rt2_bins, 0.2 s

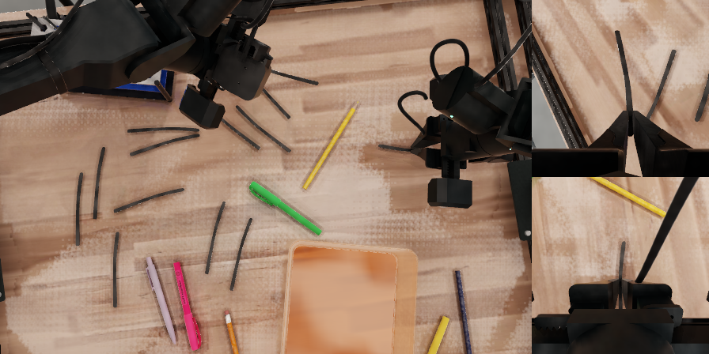R 100 -258 27, 7 33 -94, 99 -17 1, 3. L 240 -15 99, 13 -54 -83, -73 52 -44, 3. Camera 5 -8 699, 11 -1 -99, -11 -99 0

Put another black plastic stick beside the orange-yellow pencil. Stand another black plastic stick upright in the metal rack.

0 153 155 143 127 125 138 255 130 154 159 164 85 92 255
